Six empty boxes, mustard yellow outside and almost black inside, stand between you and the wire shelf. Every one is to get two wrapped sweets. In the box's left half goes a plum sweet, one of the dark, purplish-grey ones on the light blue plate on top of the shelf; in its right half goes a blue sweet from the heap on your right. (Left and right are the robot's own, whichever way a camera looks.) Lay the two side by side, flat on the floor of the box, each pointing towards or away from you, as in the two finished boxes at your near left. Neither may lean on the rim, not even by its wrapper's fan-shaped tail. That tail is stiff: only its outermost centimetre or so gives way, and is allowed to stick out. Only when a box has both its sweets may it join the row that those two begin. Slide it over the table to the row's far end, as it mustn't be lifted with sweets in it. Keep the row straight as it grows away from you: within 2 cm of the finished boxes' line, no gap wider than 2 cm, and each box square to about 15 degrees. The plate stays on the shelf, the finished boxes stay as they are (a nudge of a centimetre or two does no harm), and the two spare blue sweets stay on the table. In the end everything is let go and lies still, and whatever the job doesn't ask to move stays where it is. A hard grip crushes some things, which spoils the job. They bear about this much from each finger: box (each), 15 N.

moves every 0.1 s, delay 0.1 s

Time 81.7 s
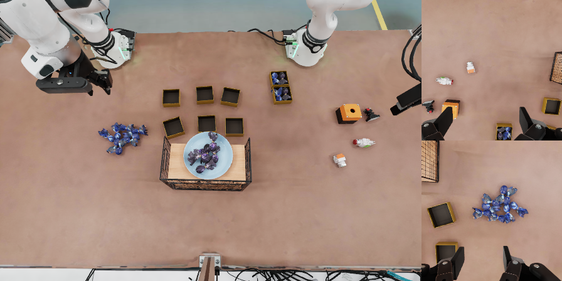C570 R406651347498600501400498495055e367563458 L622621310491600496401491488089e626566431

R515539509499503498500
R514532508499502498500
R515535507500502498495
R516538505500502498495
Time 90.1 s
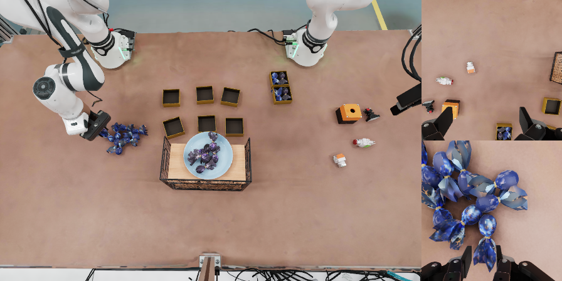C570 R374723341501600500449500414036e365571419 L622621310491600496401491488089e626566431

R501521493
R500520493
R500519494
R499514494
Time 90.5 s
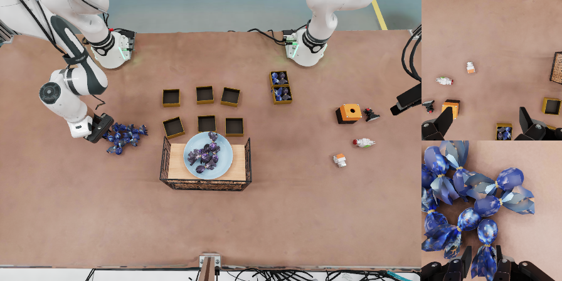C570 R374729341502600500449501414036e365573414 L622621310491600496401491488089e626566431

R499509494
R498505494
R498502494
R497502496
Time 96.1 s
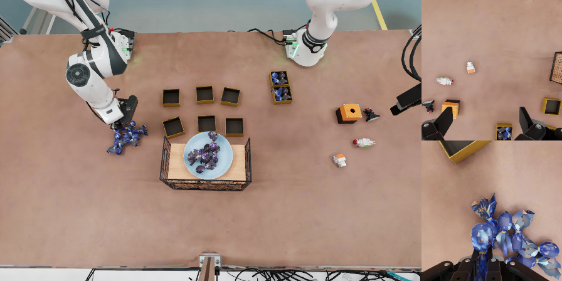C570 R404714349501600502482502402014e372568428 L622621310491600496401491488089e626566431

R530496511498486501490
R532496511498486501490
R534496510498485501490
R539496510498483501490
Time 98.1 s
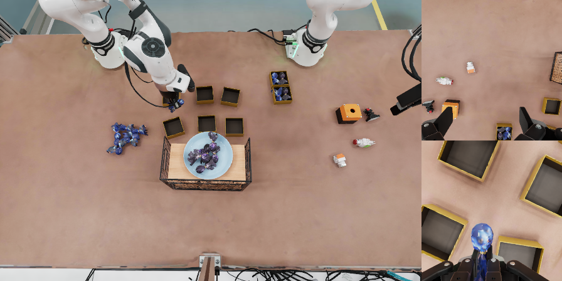C570 R458712369502600501550500413014e384572425 L622621310491600496401491488089e626566431

R536508503499486503490
R537509503499485502490
R538510503499484502490
R543510505499482503490
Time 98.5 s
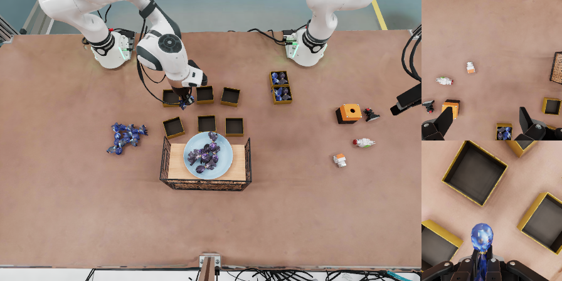C570 R470712373502600501562499421014e389574421 L622621310491600496401491488089e626566431

R535509503499486503490
R538510503499486503490
R540510503499484502490
R544511504498482502490
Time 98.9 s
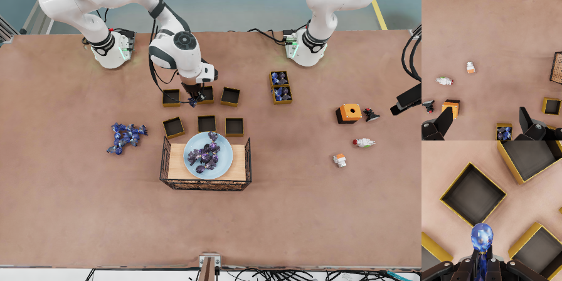C570 R481713377502600502572500431014e393578418 L622621310491600496401491488089e626566431

R536510502498486502490
R538512503498486502490
R539512503498485503490
R544512504498483503490
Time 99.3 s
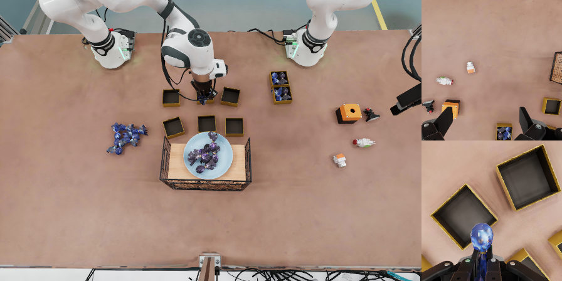C570 R492714381502600502581500442013e399582415 L622621310491600496401491488089e626566431

R537512501498486502490
R538513501498486502490
R535513500497486502490
R534513499497487502490
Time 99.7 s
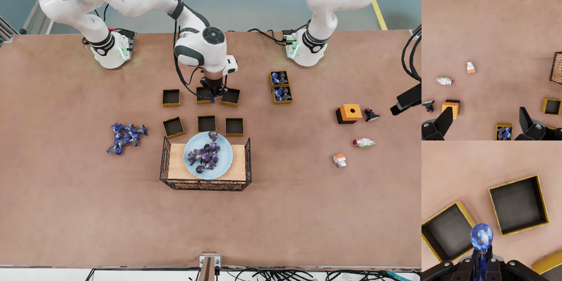C570 R503715384502600503589500454013e404587413 L622621310491600496401491488089e626566431

R531512499497488502490
R526511498497490502490
R522511496497492503490
R518510495497493503490
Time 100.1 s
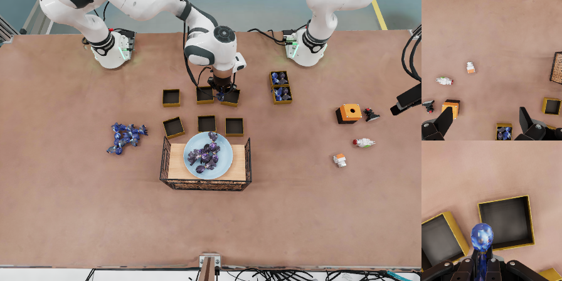C570 R511716387502600503593500463013e409592412 L622621310491600496401491488089e626566431

R515509494497494502490
R514509494497494502490
R512509494496494502490
R512509494496495502490
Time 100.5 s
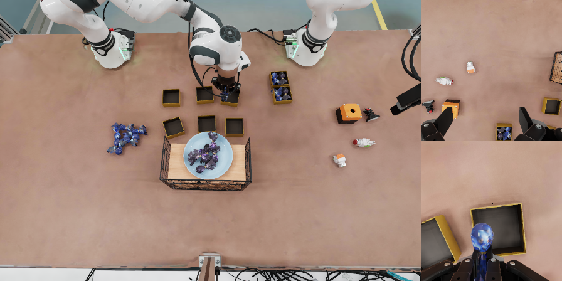C570 R515717388501600503595500468013e411595411 L622621310491600496401491488089e626566431

R512510495496495502490
R509509494497496502490
R506509493497497502490
R504509491497498503490
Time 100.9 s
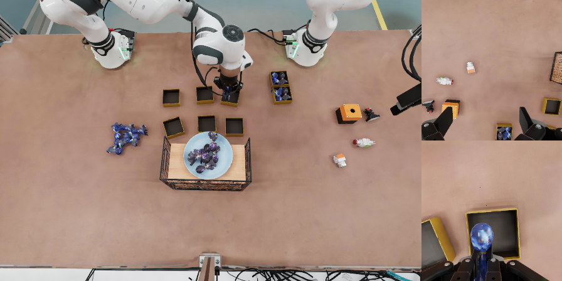C570 R518717389502600503596499471013e413596411 L622621310491600496401491488089e626566431

R502508491496498503490
R502508492496498502490
R502508492496498502490
R502507494497499502490
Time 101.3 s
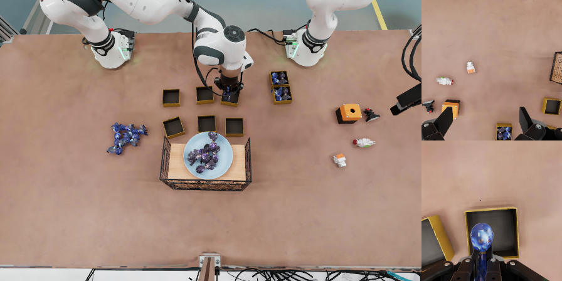C570 R518718388501600502596500472013e413597411 L622621310491600496401491488089e626566431

R502506496
R502503497
R501501498
hold
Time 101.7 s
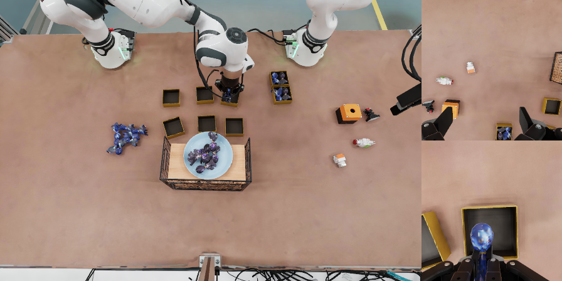C570 R519720387499600501596501474013e415599410 L622621310491600496401491488089e626566431

R499498500
R498498500
R498498500
R498498500
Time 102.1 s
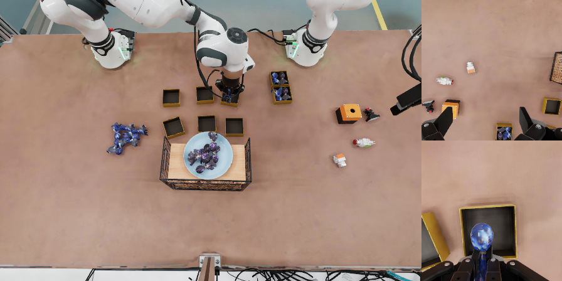C570 R519720386499600500596501473013e415600410 L622621310491600496401491488089e626566431

R498498500
R498498500
R498498500
R498498500
R498501503
R499503506
R499506509
R499508511499500500490
R498508508
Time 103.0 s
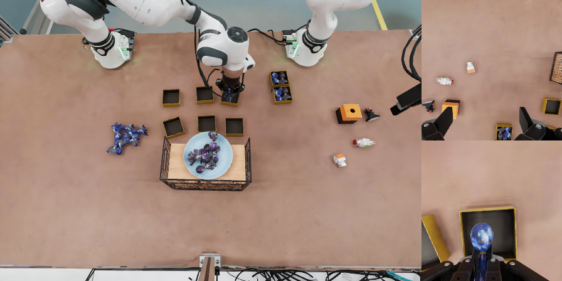C570 R519720388499600500596501472013e415600410 L622621310491600496401491488089e626566431

R498506505
R499509501
R500512499
R499516499
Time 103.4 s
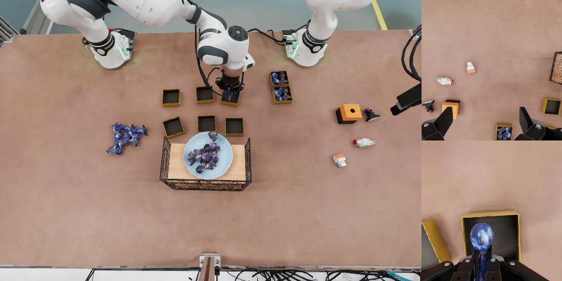C570 R519721390498600500596502472013e416600411 L622621310491600496401491488089e626566431

R500519501
R500522503
R500522503
R499523503
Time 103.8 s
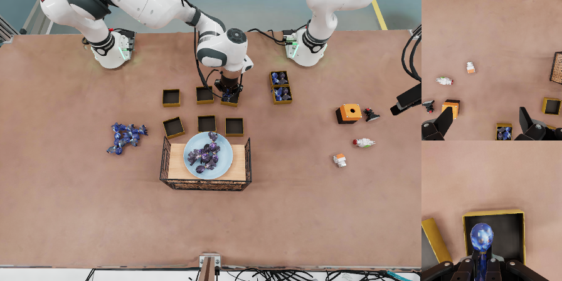C570 R517724389497600499596502472013e416600411 L622621310491600496401491488089e626566431

R498522503
R500518503
R501513503
R503509502
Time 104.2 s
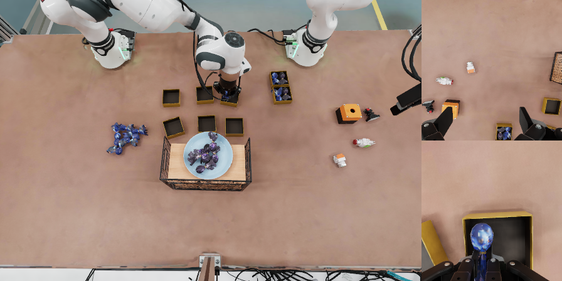C570 R516728390497600499596502472013e417601410 L622621310491600496401491488089e626566431

R504507502
R504507501
R504507501
R502506501
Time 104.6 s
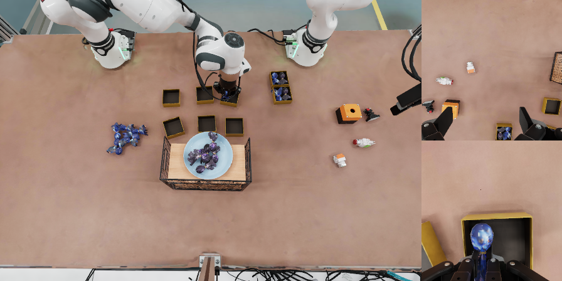C570 R516729390498600499596502473013e417602410 L622621310491600496401491488089e626566431

R501505501
R500503501500500500514
R500501500500500500508
R500499500500500500508
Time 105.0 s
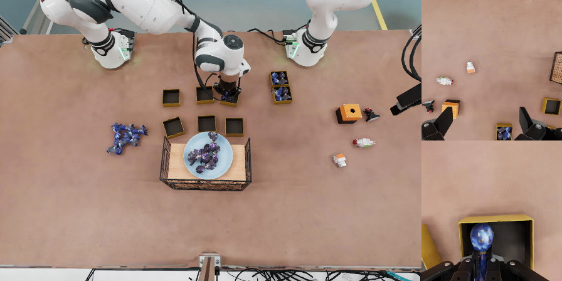C570 R517731390499600499596501473017e417602409 L622621310491600496401491488089e626566431

hold
hold
hold
hold
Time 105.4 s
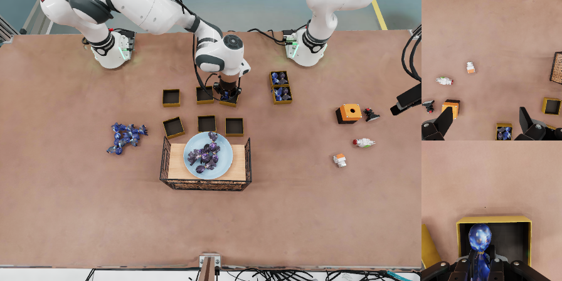C570 R517731390499600499596501473021e417602410 L622621310491600496401491488089e626566431

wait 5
R500493500
R500488500
R500479499
R499472499
R495467494
R491465490
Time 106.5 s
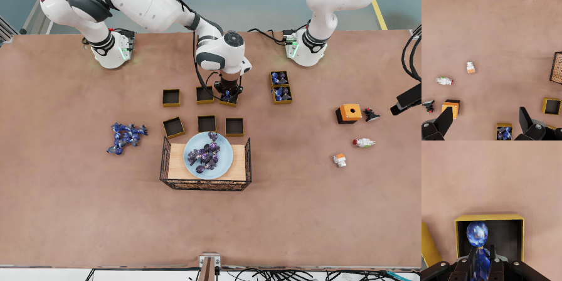C570 R518727389500600498596499473021e416601410 L622621310491600496401491488089e626566431

R489467487
R489470487
R490479494503499501500
R492487501504499501500
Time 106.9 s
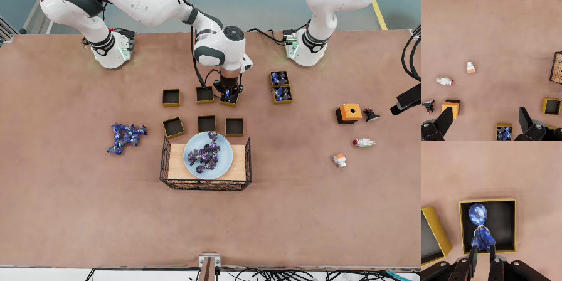C570 R517718384500600495596498471021e414597410 L622621310491600496401491488089e626566431

R494493506505499501500
R494496509505498502500
R494497509505498502500
R494496508505498501500
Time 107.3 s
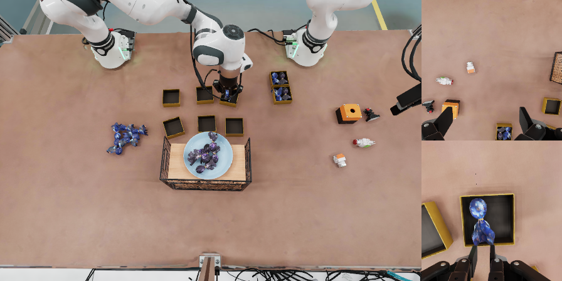C570 R516717383500600495596499471021e413596410 L622621310491600496401491488089e626566431

R496496506504499501500
R497496503
R497497501
R499498501
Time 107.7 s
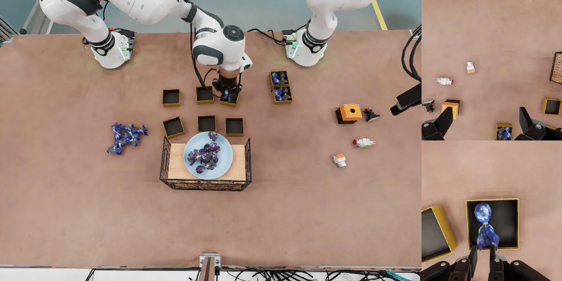C570 R515716385499600499596501472021e412596410 L622621310491600496401491488089e626566431

hold
hold
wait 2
R489499495500502500500 L493500509
R478496491500505500500 L487500518500499500500
